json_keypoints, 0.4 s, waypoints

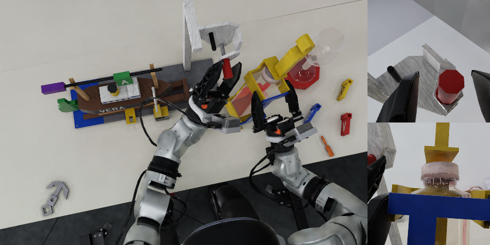R 303 -179 169, 88 8 46, 22 -94 -26, 74. L 346 -87 242, 49 -56 67, 2 -76 -65, 44. Camera 142 39 844, 19 -4 -98, -19 -98 0
{"right": {"points": [196.5, -188.6, 114.1, 292.3, -134.7, 181.6, 313.0, -223.5, 157.0]}, "left": {"points": [287.4, -19.5, 161.7, 346.7, -111.5, 220.5, 345.5, -63.0, 262.5]}}

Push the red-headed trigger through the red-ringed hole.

{"right": {"points": [196.3, -188.5, 114.0, 294.4, -144.4, 178.7, 310.5, -213.5, 159.6]}, "left": {"points": [288.3, -20.9, 162.8, 347.2, -96.3, 235.9, 346.6, -81.3, 249.1]}}
